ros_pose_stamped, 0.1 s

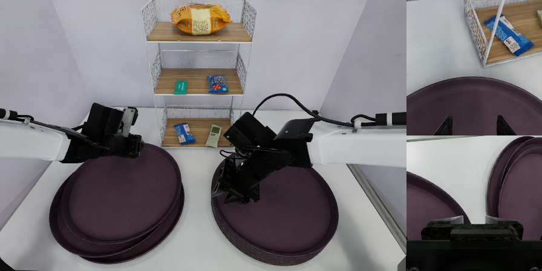R 206 -40 129, 2 51 -86, 21 84 50, 33. L 399 225 121, 73 -20 -66, -24 -97 3, 43. Camera -84 5 589, 75 0 -66, 1 -100 1
right_pose: {position: {x: 0.2060, y: -0.0396, z: 0.1293}, orientation: {x: -0.102, y: -0.959, z: -0.265, w: 0.019}}
right_gripper: {position: 0.0332}
left_pose: {position: {x: 0.3985, y: 0.2249, z: 0.1212}, orientation: {x: 0.904, y: -0.104, z: 0.409, w: 0.062}}
left_gripper: {position: 0.0425}

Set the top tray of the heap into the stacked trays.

right_pose: {position: {x: 0.2203, y: -0.0018, z: 0.1305}, orientation: {x: -0.139, y: -0.951, z: -0.274, w: -0.030}}
right_gripper: {position: 0.0342}
left_pose: {position: {x: 0.3799, y: 0.2566, z: 0.1083}, orientation: {x: 0.922, y: -0.141, z: 0.350, w: 0.088}}
left_gripper: {position: 0.0350}
